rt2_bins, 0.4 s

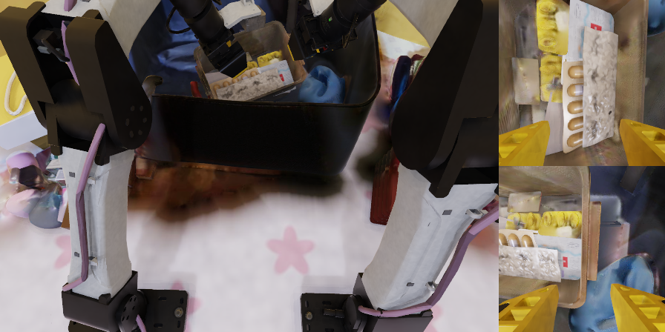R 503 -124 156, 37 32 -87, 49 -87 -11, 45. L 479 34 145, 10 -39 -92, -90 -43 8, 61. Camera 39 -18 530, 44 3 -90, 2 -100 -2

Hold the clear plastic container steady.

0 128 128 128 128 128 128 136 129 128 129 128 127 128 93
